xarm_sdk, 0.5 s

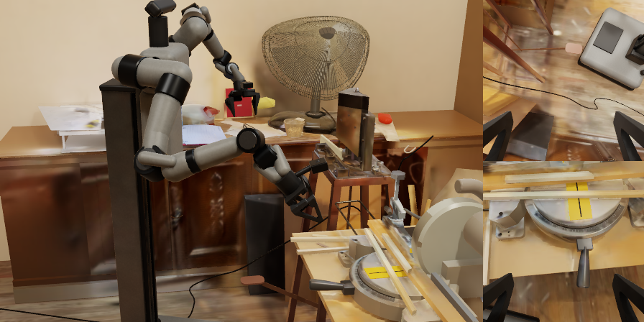R 550 -352 241, 66 15 -74, 22 -98 0, 89. L 211 519 253, 25 -47 -85, -89 -46 0, 89. Base. Camera 605 -1735 879, -17 92 -34, 98 18 0
right.set_servo_cartesian([550.0, -352.1, 241.3, -179.7, -42.4, 12.5])
right.set_gripper_position(838)
left.set_servo_cartesian([211.1, 519.0, 252.8, -179.7, -32.2, -62.6])
left.set_gripper_position(843)
base.move(0.0, 0.0, 0.0)

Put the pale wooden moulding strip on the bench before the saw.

right.set_servo_cartesian([549.9, -352.2, 241.2, -179.8, -42.4, 12.5])
left.set_servo_cartesian([210.9, 519.1, 252.7, -179.7, -32.2, -62.5])
left.set_gripper_position(841)
base.move(23.1, 10.3, -0.9)
